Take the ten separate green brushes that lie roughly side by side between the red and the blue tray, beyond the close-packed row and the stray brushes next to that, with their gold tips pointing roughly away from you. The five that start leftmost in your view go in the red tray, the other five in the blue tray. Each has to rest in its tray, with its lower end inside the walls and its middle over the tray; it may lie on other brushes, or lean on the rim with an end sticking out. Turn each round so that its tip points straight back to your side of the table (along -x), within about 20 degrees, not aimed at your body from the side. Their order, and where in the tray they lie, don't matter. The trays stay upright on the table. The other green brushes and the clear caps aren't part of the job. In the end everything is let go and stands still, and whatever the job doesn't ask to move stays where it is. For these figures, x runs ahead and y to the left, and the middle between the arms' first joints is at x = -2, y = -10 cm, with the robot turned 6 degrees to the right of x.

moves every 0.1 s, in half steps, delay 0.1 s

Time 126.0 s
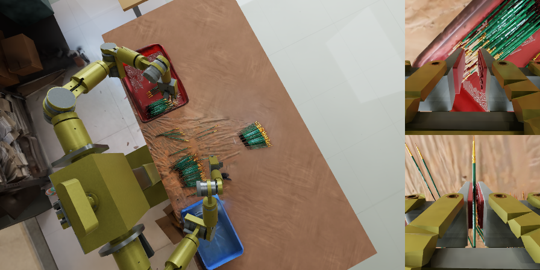C586 R514797233493595530505530405004e510756146 L456798319495598480403500526016e394734361

R498498472499514513496 L520500486500484498500
R499498474498514511496 L520500486500484498500
R496500472498514511496e512502477 L520500486500484500500
R496498472498514511496e513500475 L519500484500484500500
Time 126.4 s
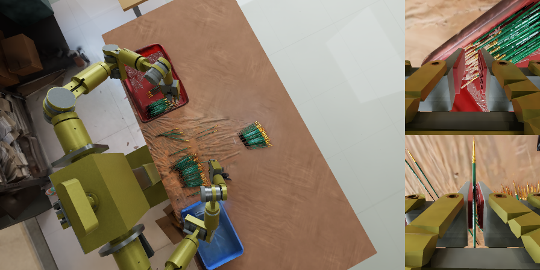C586 R513797227487595529490528405004e510758143 L461797316498598480401500512016e396735359

R500500469496514511496 L519500484500484500500
R501498473496514511496 L518500486500486500500
R498498472496514511496 L520500486500484500500
R496498472496514511496 L520500486500484500500
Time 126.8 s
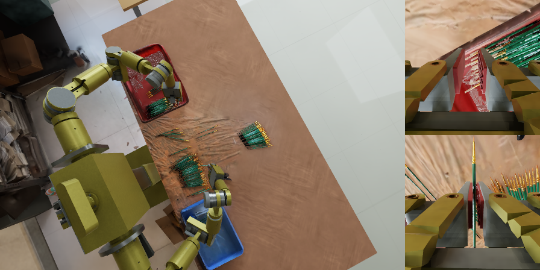C586 R513796222483594529479525406004e510759139 L465798313500598479400500501016e398736358

R497498474496514511496 L520500486500486500500
R499498474496516511496 L519500484500482500500
R498498472494520511496 L519500484500478500500
R496498472495520513496 L520500486500480500500
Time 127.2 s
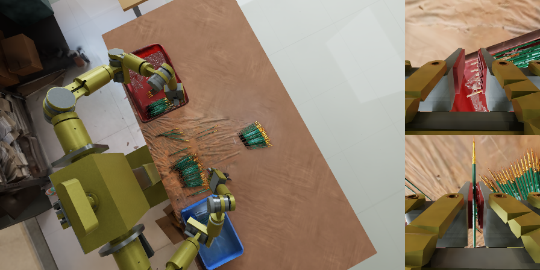C586 R512796216478593528466520408004e510761137 L469797310503598480401500487016e401737355

R497498474495520513496 L520500486500480500500e511518483
R498498472492520512496 L520500486500478500500e510520482
R499498474494518511496 L519502484498478498500
R497498474494520511496 L519502484500480498500
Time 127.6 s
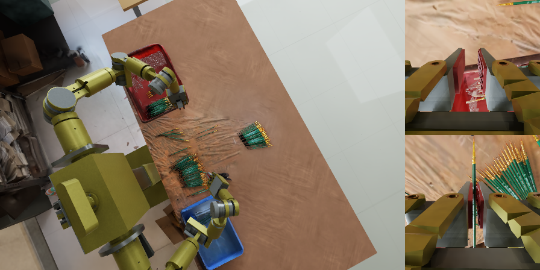C586 R512795209473592527449511414004e508763136 L473798307506598481405500469016e404740352

R496498472492520512496 L517502484500478500500
R497498474492518512496 L517502484500478500500
R499498474492520512496 L520502486500480500500
R498498472492522512496 L520504486500480500500
